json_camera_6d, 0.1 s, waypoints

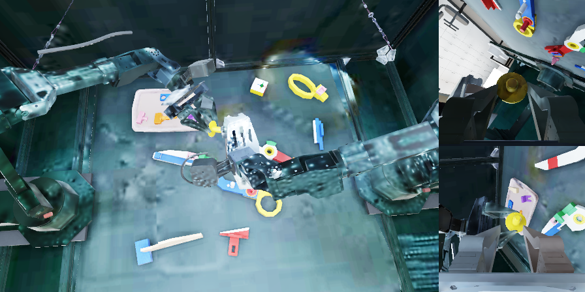R 17 -26 629, -38 -41 83, 18 85 50, 32. L -21 -49 683, 68 73 9, 43 -49 76, 38. Camera 795, -1 -37 -93
{"right": {"position": [0.017, -0.026, 0.629], "rotation": [0.908, -0.335, 0.252, 0.175, 0.850, 0.497], "gripper": 0.032}, "left": {"position": [-0.021, -0.049, 0.683], "rotation": [-0.597, 0.474, 0.647, 0.427, -0.494, 0.757], "gripper": 0.038}}

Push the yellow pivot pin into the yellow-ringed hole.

{"right": {"position": [0.017, -0.024, 0.631], "rotation": [0.909, -0.330, 0.253, 0.172, 0.853, 0.493], "gripper": 0.032}, "left": {"position": [-0.019, -0.054, 0.679], "rotation": [-0.578, 0.477, 0.662, 0.435, -0.506, 0.745], "gripper": 0.027}}
